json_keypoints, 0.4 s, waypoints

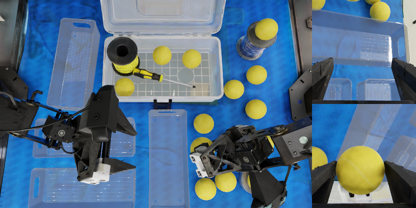R -129 -100 130, -4 42 -91, -42 82 39, 52. L -129 58 186, -21 -73 -65, -95 -1 32, 62. Camera -137 10 678, 20 0 -98, 1 -100 0
{"right": {"points": [-124.6, -150.4, 238.7, -114.1, -130.1, 115.5, -144.6, -70.9, 143.9]}, "left": {"points": [-103.0, 146.2, 263.6, -167.4, 58.0, 199.1, -89.7, 58.6, 172.8]}}

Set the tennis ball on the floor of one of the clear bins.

{"right": {"points": [-111.7, -112.0, 248.9, -137.4, -54.7, 141.3, -131.2, -5.7, 186.9]}, "left": {"points": [-102.9, 146.1, 263.7, -167.5, 58.1, 199.1, -89.8, 58.5, 172.9]}}
